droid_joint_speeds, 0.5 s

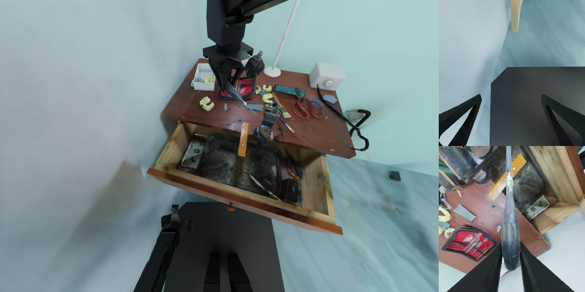R joints -114 9 116 -93 47 38 -63, 547 2 161, -2 1 -100, -53 85 1, 26. L joints -34 -4 -1 80 3 0 -15, 221 224 -363, 50 0 -86, -1 -100 -1, 99. Torso joints 140. Base. Camera 219 24 382, 50 0 -87, -1 -100 0

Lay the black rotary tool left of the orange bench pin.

[0.25, -0.25, -0.01, 0.37, 0.43, -0.66, -0.17, 0.85, 0.00, 0.00, 0.00, 0.00, 0.00, 0.00, 0.00, 0.01, 0.000, 0.000, 0.000, 0.000]
